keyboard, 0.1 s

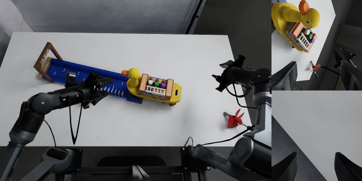R 388 638 359, -14 79 59, -52 45 -73, 49. L -93 549 240, 74 50 46, 34 -86 38, 59. Camera 851, 2 92 38, 100 -2 0

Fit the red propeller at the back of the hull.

R> d11 f3 s7 e1 l1 x3
